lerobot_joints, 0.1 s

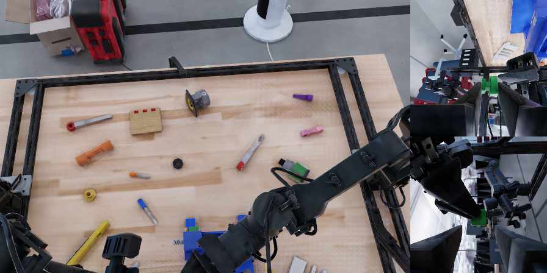R joints 22 105 64 43 -11 -88, -238 38 289, -54 84 5, -4 3 -100, 39. L joints -40 99 102 -51 -15 157, -257 77 300, -20 -67 -71, 97 -22 -7, 18. Camera -271 -10 904, 44 -3 -90, -8 -100 -1
{"right_j1.pos": 22.3, "right_j2.pos": 105.1, "right_j3.pos": 64.4, "right_j4.pos": 43.5, "right_j5.pos": -10.5, "right_j6.pos": -88.3, "right_grip.pos": 49, "left_j1.pos": -39.8, "left_j2.pos": 98.6, "left_j3.pos": 101.8, "left_j4.pos": -51.2, "left_j5.pos": -15.3, "left_j6.pos": 157.2, "left_grip.pos": 22}

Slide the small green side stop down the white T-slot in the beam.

{"right_j1.pos": 22.8, "right_j2.pos": 108.1, "right_j3.pos": 68.6, "right_j4.pos": 42.7, "right_j5.pos": -9.5, "right_j6.pos": -87.9, "right_grip.pos": 50, "left_j1.pos": -39.8, "left_j2.pos": 98.6, "left_j3.pos": 101.8, "left_j4.pos": -51.2, "left_j5.pos": -15.3, "left_j6.pos": 157.2, "left_grip.pos": 0}
